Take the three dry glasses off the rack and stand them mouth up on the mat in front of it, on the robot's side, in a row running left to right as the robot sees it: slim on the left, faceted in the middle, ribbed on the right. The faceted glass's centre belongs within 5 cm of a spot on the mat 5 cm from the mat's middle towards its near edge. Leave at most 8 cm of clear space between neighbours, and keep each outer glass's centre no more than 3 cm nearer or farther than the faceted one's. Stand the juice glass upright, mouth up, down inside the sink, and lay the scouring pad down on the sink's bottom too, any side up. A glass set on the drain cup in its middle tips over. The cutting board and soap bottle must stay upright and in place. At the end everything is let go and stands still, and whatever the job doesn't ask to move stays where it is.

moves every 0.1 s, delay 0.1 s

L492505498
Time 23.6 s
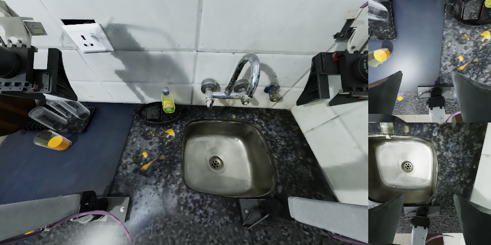C559 R590564305501591542600500499087 L414563307501588548600500499087

L484510495499500501500
L475514493498500501500
L471512492
L469512491501503500500
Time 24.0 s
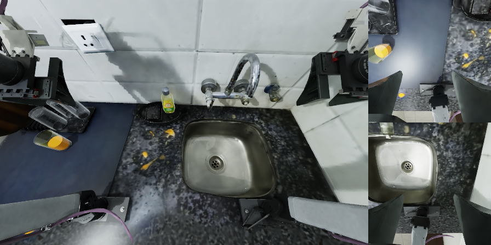C559 R590564305501591542600500499087 L408569305499590543600501501087

L470512490501505500500
L471510491502505500500
L471511492502506500500
L470512492501505500500
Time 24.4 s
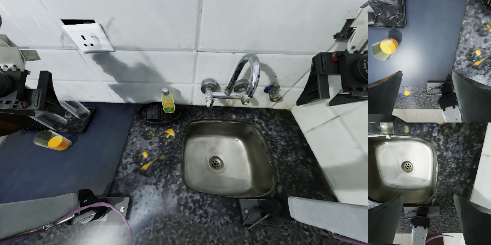C559 R590564305501591542600500499087 L397575301499592539600500502087

L470514493500505500500
L469517495499505500500
L468519495498505499500
L467518494498505499500
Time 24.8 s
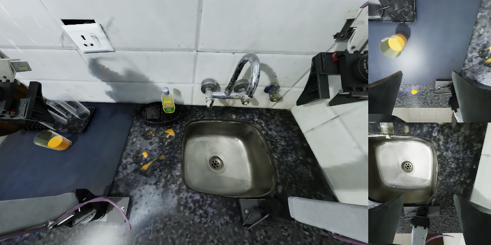C559 R590564305501591542600500499087 L387580297500594535600500501087

L467518494499505500500
L467518494499505500500
L467518494498504500500
L467518494498504500500
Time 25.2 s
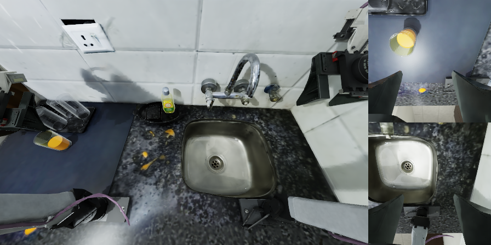C559 R590564305501591542600500499087 L376587294501595530600499499087

L467517494499504501500
L475510497500503501500
L478509498500503501500
L479508499
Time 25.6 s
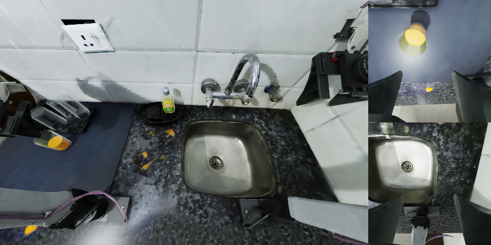C559 R590564305501591542600500499087 L368593291503597526600497497087

L477508499501501502500
L480505500501501503500
L484505501501501503500
L487504502501501503500
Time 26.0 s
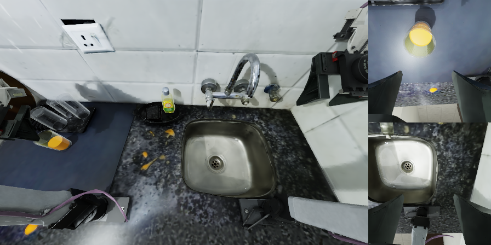C559 R590564305501591542600500499087 L364596290504597524600497496087

L488505501
L490507500
L491507500
L493508500
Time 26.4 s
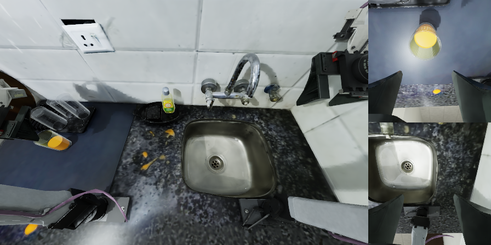C559 R590564305501591542600500499087 L361598291502597524600499494087

L494509501
L495508500
L496505500
L496503500
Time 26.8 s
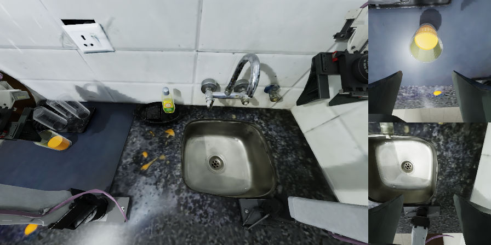C559 R590564305501591542600500499087 L361600291502597524600499494087

L495502500
L495502500
L495501500
L496501500
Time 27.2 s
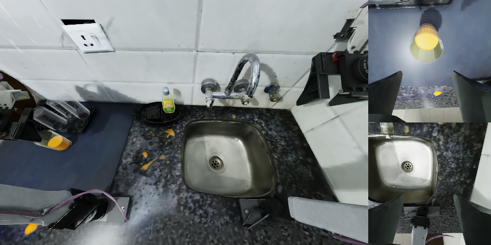C559 R590564305501591542600500499087 L360600291502597524600499495087

L498501500
hold
hold
hold
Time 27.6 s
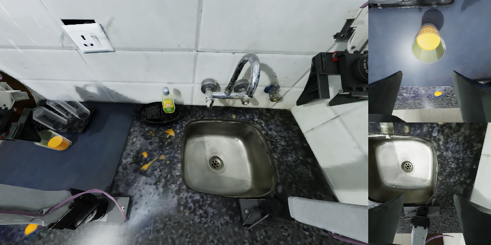C559 R590564305501591542600500499087 L360601291502597525600500495087

hold
L500508503
L501517505
L503527506
L505530507
L506522506
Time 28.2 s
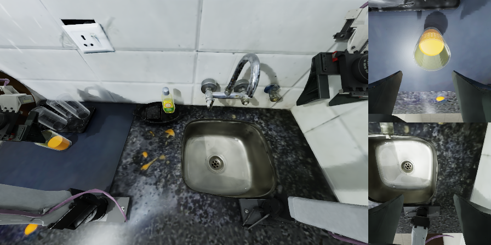C559 R590564305501591542600500499087 L358605292500597526600501495087

L506519506
L505517508
L506517509
L508515507
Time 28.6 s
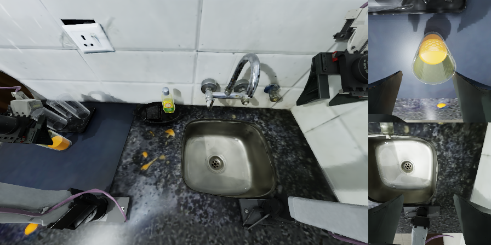C559 R590564305501591542600500499087 L358613293500597526600501495087

L507511507
L506509506
L506509506
L506509506
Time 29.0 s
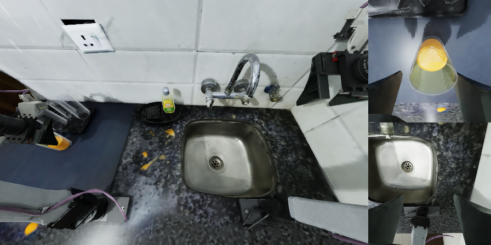C559 R590564305501591542600500499087 L358618294501597526600500495087

L507509506
L506509506
L506507505
L506504504
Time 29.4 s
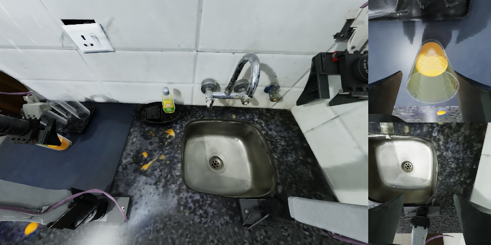C559 R590564305501591542600500499087 L359620295501597526600500495087

L505501504
L505500504
L505500504
L505500504
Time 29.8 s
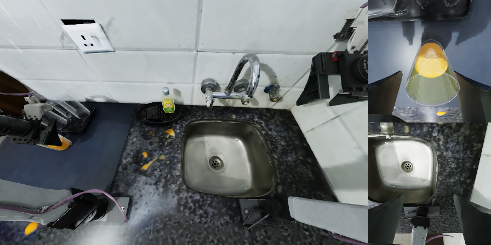C559 R590564305501591542600500499087 L359621295501597525600500495087

L504500503
L502500502
hold
hold
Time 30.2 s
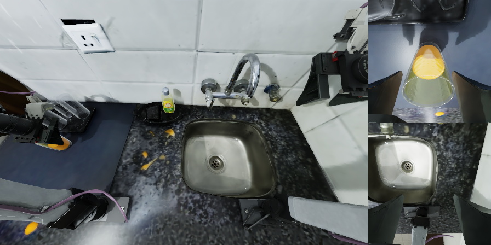C559 R590564305501591542600500499087 L360621296502597525600499495087

hold
hold
L499500500500500500460
L500500500500500500460
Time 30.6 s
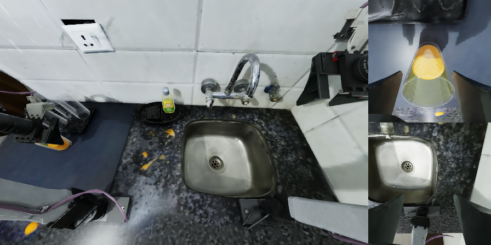C559 R590564305501591542600500499087 L360621296502597525600499496078

L500489499500500500460
L501479498500500500460
L510471498502503501460
L516465501506505503460
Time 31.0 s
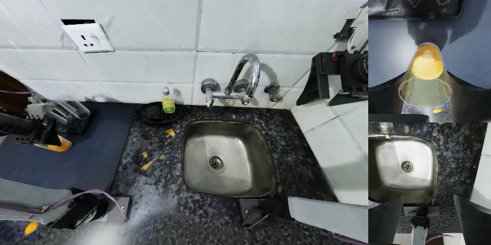C559 R590564305501591542600500499087 L362621294505597522600496496063

L525466504509508504490
L535469503511510504490
L543478501511511502490
L545484500510511500490
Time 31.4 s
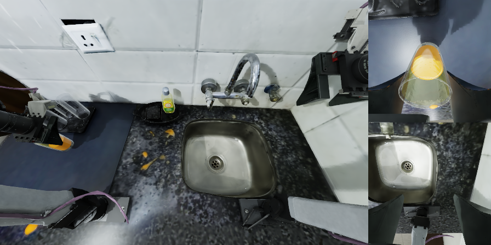C559 R590564305501591542600500499087 L371615293505597525599498489063

L544485501510511500490
L542485504511511501490
L542485504512511501490
L543486503512510500490
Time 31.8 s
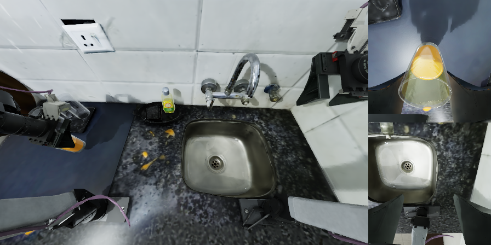C559 R590564305501591542600500499087 L383614291509596527598497479063

L544487502511509499490
L544488503511509498490
L544489503511508497490
L544489502510508497490
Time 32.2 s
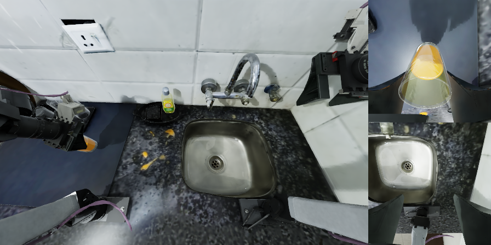C559 R590564305501591542600500499087 L397613291512594532594499467063

L545490501510508496490
L545490501510508496490
L545491501509507495490
L545491501509507495490
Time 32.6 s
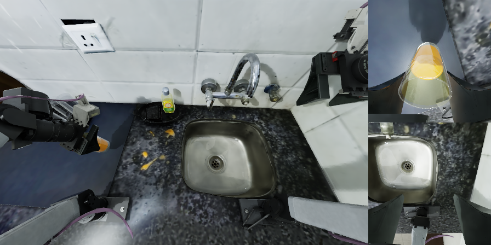C559 R590564305501591542600500499087 L411612290518592536590500457063

L545491500509507495490
L545491499508507495490
L544491499508506495490
L542492499507505495490
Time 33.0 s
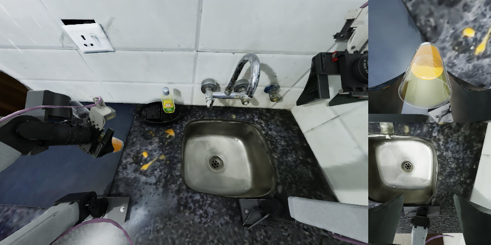C559 R590564305501591542600500499087 L428612289526588539583500444063

L541493497507504495490
L540493498506504495490
L540493498506504495490
L539492498506504495490
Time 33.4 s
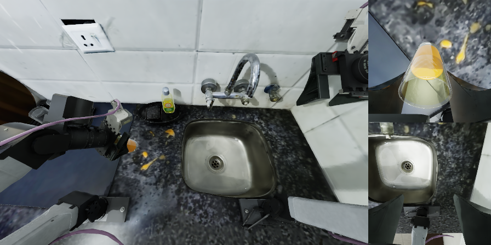C559 R590564305501591542600500499087 L441612288533586539577500437063

L539493498506504495490
L539493498506504495490
L539493499506505495490
L538495498504505495490
